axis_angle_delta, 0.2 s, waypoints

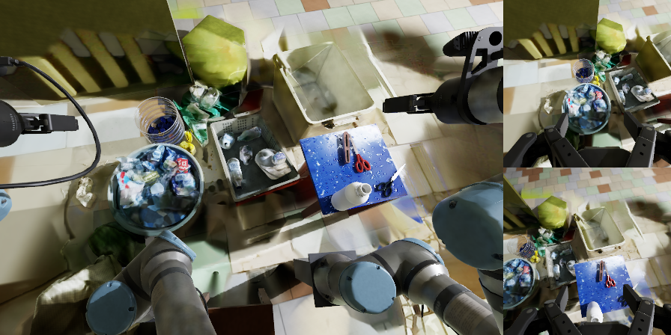R 373 -363 901, 48 1 -88, 0 -100 -1, 88. L 373 364 883, 46 0 -89, -2 -100 0, 88. Camera 110 -6 1333, 32 -5 -95, -7 -100 3

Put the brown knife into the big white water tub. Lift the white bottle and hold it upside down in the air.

left position: 0.1 -0.9 -0.3; rotation: -0.23 -0.69 -0.69 0.6
